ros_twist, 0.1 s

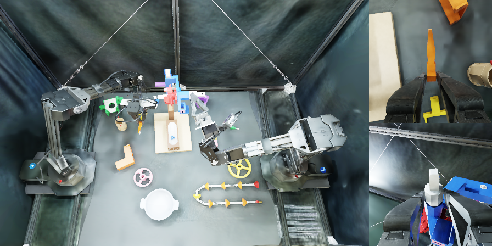R 155 -53 386, 87 31 37, 38 3 -92, 24. L 217 174 67, -54 4 -84, 5 100 1, 12. Camera -251 -6 1043, 43 -2 -90, -2 -100 2

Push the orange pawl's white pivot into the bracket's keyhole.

right_twist: {linear: {x: 0.000, y: 0.000, z: 0.000}, angular: {x: 0.00, y: 0.00, z: 0.00}}
right_gripper: {position: 0.018}
left_twist: {linear: {x: 0.000, y: -0.002, z: 0.005}, angular: {x: 0.00, y: -0.01, z: -0.05}}
left_gripper: {position: 0.000}
